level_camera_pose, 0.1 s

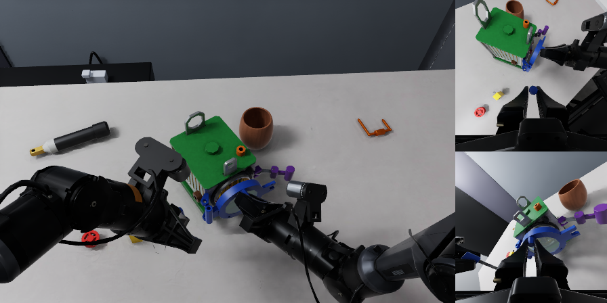R 32 609 336, -67 23 71, 61 71 35, 12. L -79 550 270, 38 86 33, 79 -12 -60, 14. Camera 719, 0 81 59, 100 0 0
R508652334433523571561571535012 L480637317538586533579488440014

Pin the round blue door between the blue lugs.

R507653335434524571562571534000 L480637317538586533579488440000
